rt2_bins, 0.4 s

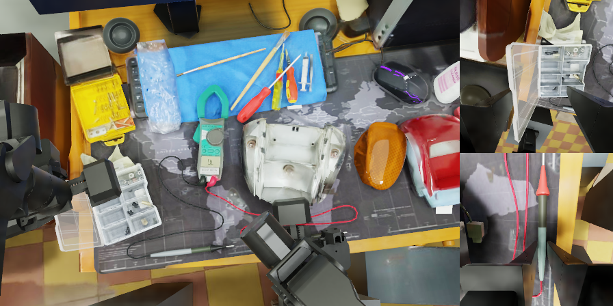R 181 -121 15, 33 -12 -94, -94 -9 -32, 12. L 246 258 114, -1 -1 -100, 33 -94 1, 69. Camera 152 1 752, 27 -1 -96, -3 -100 0

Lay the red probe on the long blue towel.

0 129 128 129 128 127 128 255 134 111 132 128 128 128 49
